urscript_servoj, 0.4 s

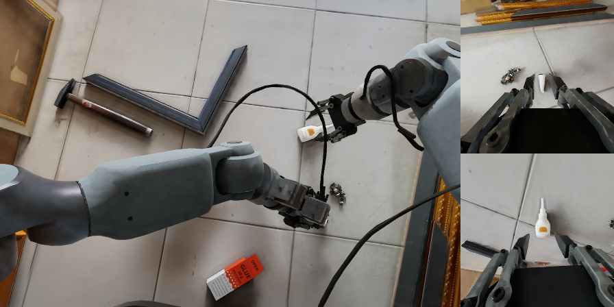R joints -25 72 -16 38 146 -26 63, 488 -148 38, -10 39 -92, -88 -46 -10, 54. L joints 30 -80 57 -55 -12 -2 35, 275 -197 34, -17 -72 -67, -97 25 -1, 28. Camera 248 0 737, 20 6 -98, 17 -99 -2
servoj([-0.4374, 1.2495, -0.2789, 0.6702, 2.5527, -0.4538, 1.0962]) # right
rq_move(120) # right
servoj([0.5277, -1.3950, 0.9867, -0.9516, -0.2023, -0.0423, 0.6036]) # left
rq_move(185) # left

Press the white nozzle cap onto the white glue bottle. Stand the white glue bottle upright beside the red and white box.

servoj([-0.4136, 1.2947, -0.2982, 0.5436, 2.5228, -0.5017, 1.0303]) # right
rq_move(118) # right
servoj([0.5434, -1.4456, 0.9930, -0.8314, -0.1961, -0.1070, 0.5985]) # left
rq_move(187) # left
